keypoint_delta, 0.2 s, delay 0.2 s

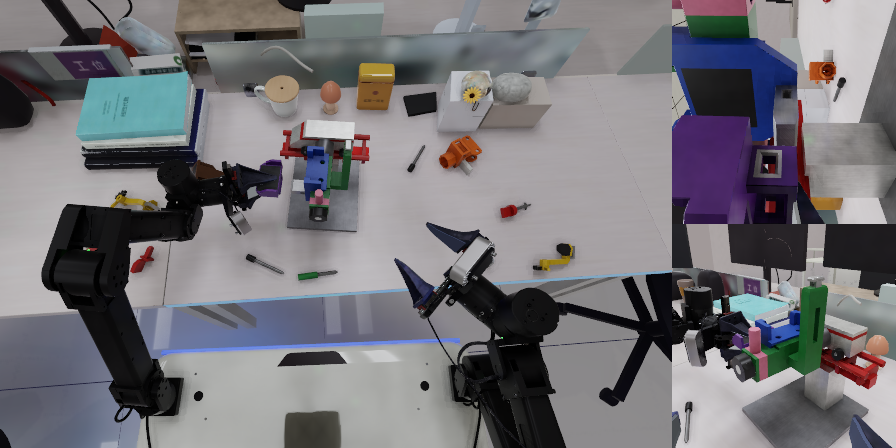R 141 547 193, -73 -1 68, 68 3 73, 86. L -130 659 375, 98 1 18, -1 100 1, 31. Camera 793, 1 92 39, 100 -1 0

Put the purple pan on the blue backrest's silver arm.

R500500500497500497503501504 L513505497500469503500532503
